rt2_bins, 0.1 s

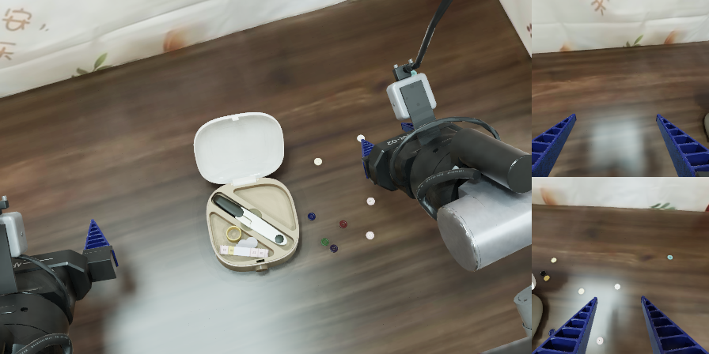R 446 -224 85, 71 7 -70, 10 -100 0, 58. L 439 218 115, 81 -13 -57, -14 -99 2, 103. Camera 153 38 881, 34 -11 -94, -31 -95 0

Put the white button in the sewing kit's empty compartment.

0 131 129 123 128 136 125 203 128 128 128 128 128 128 0
